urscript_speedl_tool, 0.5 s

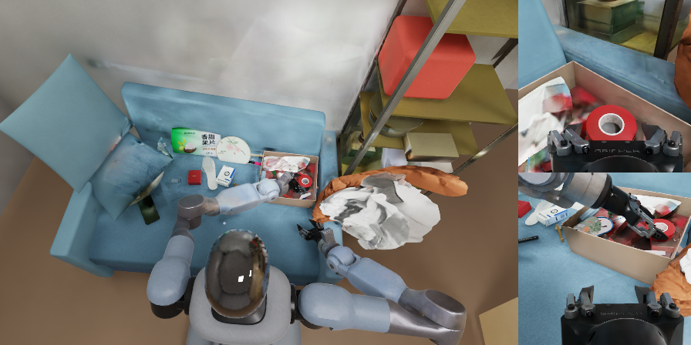R 231 1262 484, -31 62 72, 92 0 40, 60. L 262 1300 724, 68 57 47, 54 4 -84, 83. Camera 1425, 2 86 51, 100 -2 0

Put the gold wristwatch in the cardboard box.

speedl(in_tool([0.000, 0.000, 0.000, 0.00, 0.00, 0.00]), a=5) # right
rq_move(107) # right
speedl(in_tool([0.020, -0.009, -0.067, 0.04, -0.03, -0.06]), a=5) # left
rq_move(48) # left
